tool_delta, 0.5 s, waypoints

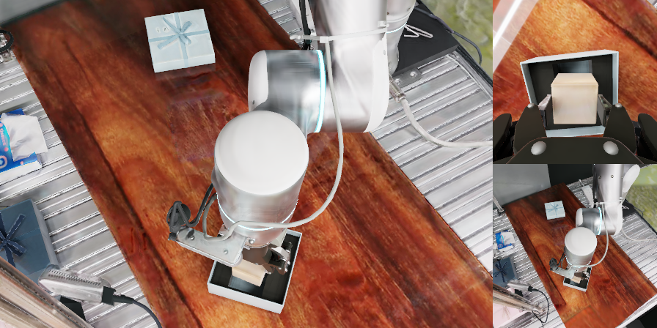R 30 880 252, 1 100 1, -92 0 38, 56. Camera 998, 2 89 45, 100 -2 0

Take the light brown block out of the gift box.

R507497468500501500484
